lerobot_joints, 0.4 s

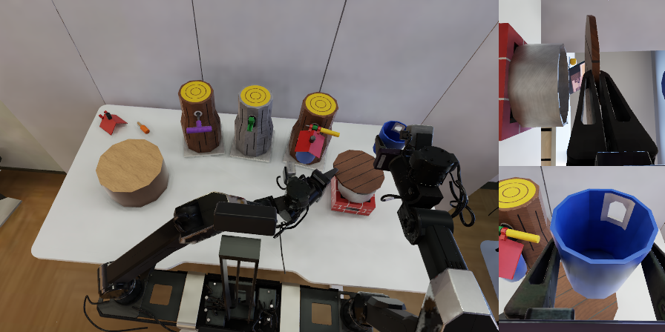R joints 0 72 -59 2 1 -1, 327 -322 306, 97 2 -24, 2 -100 1, 63. L joints -65 140 -92 -47 24 -89, 326 -224 148, 74 -67 -3, 0 -4 100, 6. Camera -154 -17 865, 55 4 -83, 10 -99 3
{"right_j1.pos": 0.5, "right_j2.pos": 71.6, "right_j3.pos": -59.1, "right_j4.pos": 1.8, "right_j5.pos": 1.0, "right_j6.pos": -0.9, "right_grip.pos": 65, "left_j1.pos": -65.3, "left_j2.pos": 139.7, "left_j3.pos": -92.3, "left_j4.pos": -46.6, "left_j5.pos": 24.2, "left_j6.pos": -89.1, "left_grip.pos": 6}

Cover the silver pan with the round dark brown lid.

{"right_j1.pos": 0.5, "right_j2.pos": 71.6, "right_j3.pos": -59.1, "right_j4.pos": 1.8, "right_j5.pos": 1.0, "right_j6.pos": -0.9, "right_grip.pos": 23, "left_j1.pos": -66.4, "left_j2.pos": 146.3, "left_j3.pos": -95.1, "left_j4.pos": -51.1, "left_j5.pos": 25.8, "left_j6.pos": -90.3, "left_grip.pos": 0}
